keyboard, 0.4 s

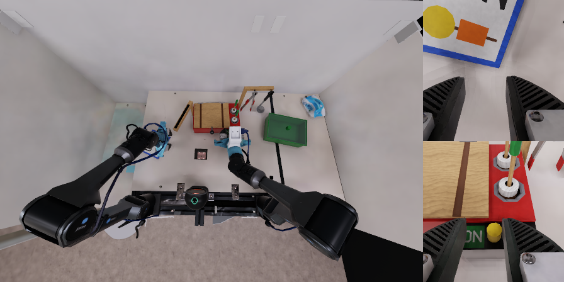R 102 608 230, -1 58 82, 100 -1 2, 35. L -219 653 197, 2 96 28, 8 -28 96, 40. Camera 691, 1 96 28, 100 -1 0

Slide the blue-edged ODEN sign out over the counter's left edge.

R> a5 r36 s30 i4 q5 j1 x1 L> f13 x1
